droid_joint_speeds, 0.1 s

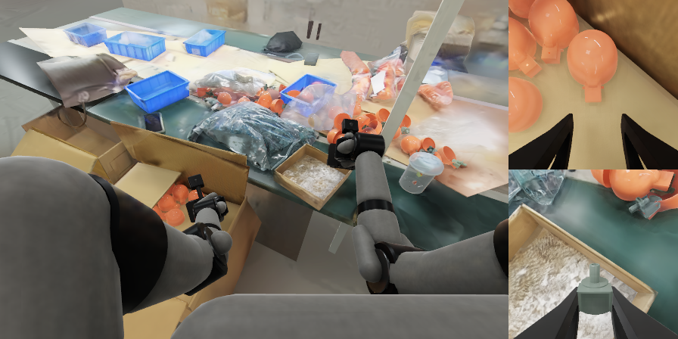R joints -7 -10 9 -90 -6 59 -1, 649 -207 88, 64 -4 -77, -13 -99 -5, 25. L joints -12 -15 30 -45 -14 13 9, 585 246 -82, 61 27 -75, 40 -92 -1, 40. Torso joints 660. Base. Camera 65 62 650, 69 0 -72, 0 -100 0

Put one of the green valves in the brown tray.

[-0.04, -0.12, 0.00, 0.11, -0.01, -0.04, 0.07, 1.00, 0.00, 0.00, 0.00, 0.00, 0.00, 0.00, 0.00, 0.56, 0.000, 0.000, 0.000, 0.00]
